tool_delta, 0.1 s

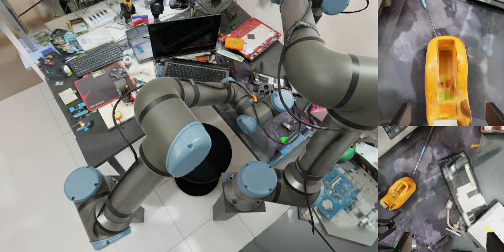R 437 726 731, -11 98 -14, 67 18 72, 87. L 315 932 557, -2 91 42, 100 0 4, 87. Camera 972, 1 89 46, 100 -1 0

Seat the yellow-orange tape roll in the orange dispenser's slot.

R500500500500500500501 L501492450499500503501
